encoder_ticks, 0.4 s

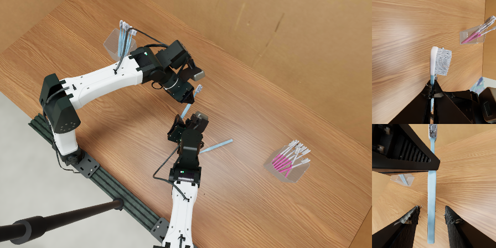R joints 31 85 41 13 -14 30, 343 -6 162, 61 62 -50, 35 -77 -53, 35. L joints -19 114 100 -52 32 -18, 409 10 187, 14 -61 -78, -20 -79 58, 5. Camera 170 -147 946, 21 15 -97, 62 -79 1
2399,3020,2517,2197,1892,2391,35,1830,3343,3184,1452,2410,1848,5

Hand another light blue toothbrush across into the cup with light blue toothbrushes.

2386,2929,2523,2073,1895,2399,36,1883,3328,3253,1376,2381,1900,0
